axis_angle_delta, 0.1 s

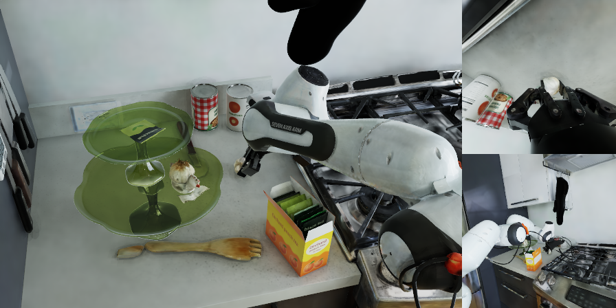R 873 21 21, 38 24 -90, -78 60 -17, 38. Camera 38 470 822, 70 -35 -63, -44 -90 1

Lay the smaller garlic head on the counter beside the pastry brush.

position: 0.0 0.0 0.0; rotation: 0.05 0.32 -0.95 0.1; gripper: 0.6
